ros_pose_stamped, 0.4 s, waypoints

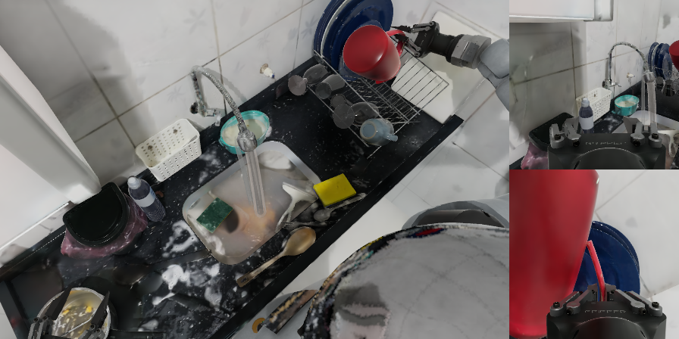R 429 -752 311, 95 2 -30, 25 -57 78, 11. L 344 229 344, 61 -73 -29, -77 -64 0, 69. Camera 85 62 985, 35 -30 -89, -66 -75 0
right_pose: {position: {x: 0.4287, y: -0.7517, z: 0.3106}, orientation: {x: 0.710, y: 0.379, z: 0.528, w: 0.270}}
right_gripper: {position: 0.0111}
left_pose: {position: {x: 0.3442, y: 0.2294, z: 0.3444}, orientation: {x: 0.729, y: -0.340, z: 0.538, w: 0.252}}
left_gripper: {position: 0.0689}

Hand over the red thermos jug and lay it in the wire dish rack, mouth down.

right_pose: {position: {x: 0.4311, y: -0.7609, z: 0.3109}, orientation: {x: 0.710, y: 0.372, z: 0.532, w: 0.272}}
right_gripper: {position: 0.0000}
left_gripper: {position: 0.0696}
